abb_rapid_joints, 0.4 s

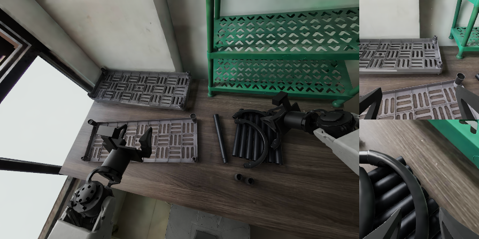R joints -32 -44 61 74 -37 -18 23, 630 -182 45, 43 55 -72, 78 -62 0, 45. L joints -31 4 2 -126 4 26 -1, 446 247 226, 93 1 -36, 0 -100 -1, 89. Camera 333 -2 623, 37 27 -89, 21 -96 -20
T_ROB_R: MoveAbsJ [-31.6,-43.5,60.7,74.1,-36.8,-17.8,22.7], vmax, fine, tool0;
T_ROB_R: g_MoveTo 45.1;
T_ROB_L: MoveAbsJ [-30.8,4.5,2.0,-125.6,4.2,25.6,-0.7], vmax, fine, tool0;
T_ROB_L: g_MoveTo 89.3;

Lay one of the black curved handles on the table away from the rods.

T_ROB_R: MoveAbsJ [-32.0,-42.6,61.3,72.6,-35.9,-16.6,23.1], vmax, fine, tool0;
T_ROB_R: g_MoveTo 46.1;
